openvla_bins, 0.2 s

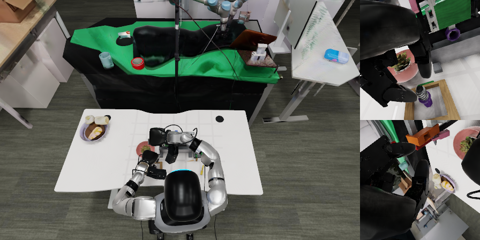R -114 99 1012, -3 2 100, -98 21 -4, 20, tips -8 74 127, 1 103 125, -44 50 62. L -150 261 1132, 2 56 83, -58 68 -45, 30, tips -15 -68 126, -15 -109 125, -52 -47 58. Camera 1138, -1 -57 -82

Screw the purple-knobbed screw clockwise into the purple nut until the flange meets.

128 128 128 128 128 128 67 128 128 128 128 128 128 128 128 128 128 130 131 128 128 128 69 128 128 128 128 128 128 128 128 128
